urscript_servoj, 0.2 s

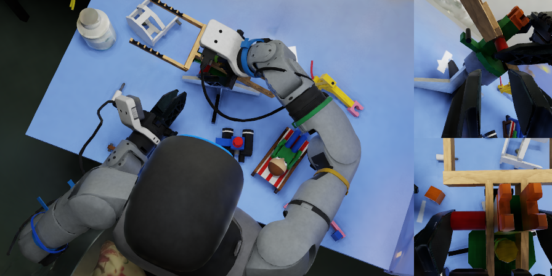R joints -83 -24 55 16 45 46 42, 308 90 158, 3 70 -71, 100 -4 0, 69. L joints 34 35 -14 -48 -60 -7 10, 221 118 154, 97 -25 -6, -13 -70 70, 24. Camera -14 -32 1008, 20 8 -98, 36 -93 0
servoj([-1.4441, -0.4265, 0.9604, 0.2740, 0.7893, 0.8102, 0.7376]) # right
rq_move(40) # right
servoj([0.5955, 0.6125, -0.2408, -0.8398, -1.0460, -0.1194, 0.1752]) # left
rq_move(181) # left

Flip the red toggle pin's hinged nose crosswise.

servoj([-1.4447, -0.4259, 0.9603, 0.2761, 0.7893, 0.8103, 0.7394]) # right
rq_move(57) # right
rq_move(182) # left
